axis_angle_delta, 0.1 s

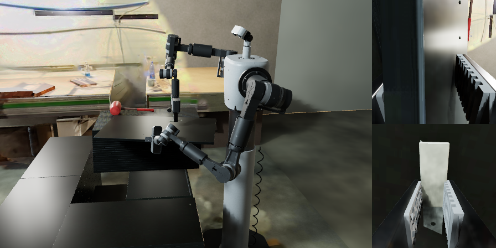R 385 -126 366, 0 0 -100, 1 -100 0, 17. L 527 39 309, 15 -93 -34, -8 -36 93, 34. Camera 534 1775 1031, -10 -93 -34, -99 11 0

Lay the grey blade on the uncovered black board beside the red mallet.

right position: 4.1 -1.8 -0.1; rotation: 0.64 0.00 -0.77 0.6; gripper: 1.2
left position: 0.0 0.0 0.0; rotation: -0.20 0.89 -0.42 0.1; gripper: 0.0
